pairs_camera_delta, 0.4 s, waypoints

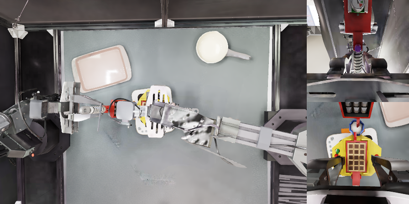R -5 22 644, -24 -4 97, 4 -100 -3, 53. L -154 20 533, 96 6 -27, 5 -100 -3, 19. Camera 773, -6 3 -100

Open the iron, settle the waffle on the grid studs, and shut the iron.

R: position x=+3 y=+3 z=+8 rotation rx=-0.1 ry=+1.1 rz=-0.3 grip=+1 | L: position x=+0 y=+0 z=+1 rotation rx=-0.1 ry=+0.0 rz=+0.1 grip=-5
